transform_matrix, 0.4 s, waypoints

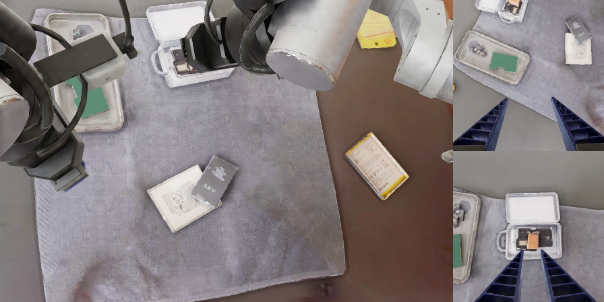R 517 -73 54, 43 7 -90, 18 -98 1, 27. L 397 123 85, 22 -45 -87, -89 -45 0, 70. Camera 141 201 711, 32 -37 -87, -17 -93 33
right matrix: 0.885 0.176 0.431 0.517 0.162 -0.984 0.069 -0.073 0.436 0.008 -0.900 0.054; gripper: 0.027
left matrix: 0.390 -0.893 0.225 0.397 -0.773 -0.450 -0.448 0.123 0.501 0.001 -0.865 0.085; gripper: 0.070

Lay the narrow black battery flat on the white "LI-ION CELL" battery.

right matrix: 0.885 0.169 0.434 0.517 0.153 -0.986 0.072 -0.075 0.440 0.003 -0.898 0.059; gripper: 0.026
